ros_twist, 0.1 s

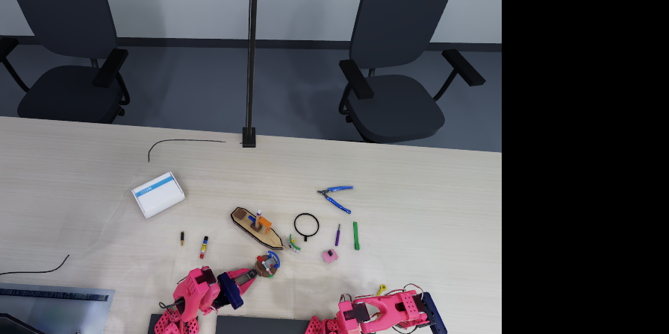R 24 -332 50, -1 0 -100, 92 -39 -1, 3. L 123 15 18, 51 -74 -43, -83 -56 0, 19. Camera -105 24 878, 57 0 -82, 4 -100 3

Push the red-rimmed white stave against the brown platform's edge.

right_twist: {linear: {x: 0.137, y: 0.061, z: 0.003}, angular: {x: -0.15, y: -0.05, z: 1.02}}
right_gripper: {position: 0.000}
left_twist: {linear: {x: 0.000, y: 0.000, z: 0.000}, angular: {x: 0.00, y: 0.00, z: 0.00}}
left_gripper: {position: 0.000}
